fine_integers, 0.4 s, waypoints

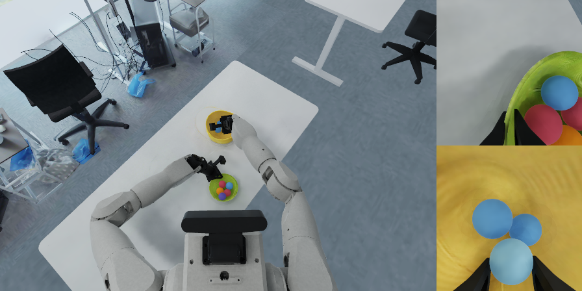R 841 -30 65, 47 22 -86, 85 14 50, 38. L 531 -2 41, -5 -63 -78, -89 -32 32, 7. Camera 37 13 1322, 47 0 -88, -1 -100 0
84141,-3033,6510,17909,21806,7051,3812,53087,-212,4127,21247,-13325,4039,722

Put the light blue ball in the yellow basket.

84024,-2695,6536,17774,21881,7052,3360,52894,-280,4040,21228,-13369,4039,0
